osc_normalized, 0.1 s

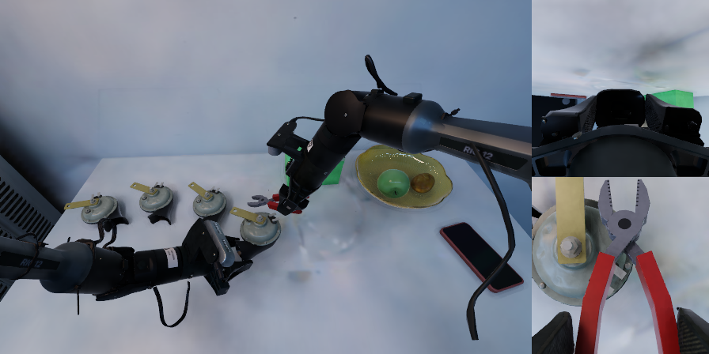R 330 -15 156, 9 36 -93, 89 -45 -9, 50. L 259 90 70, 38 -75 -54, 88 47 -5, 53. Camera 12 24 548, 70 1 -72, -2 -100 -4

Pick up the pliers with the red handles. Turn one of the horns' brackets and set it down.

[0.002, 0.003, -0.005, -0.010, 0.004, 0.002, 0.04, 0.000, 0.000, 0.000, 0.000, 0.000, 0.000, 0.76]
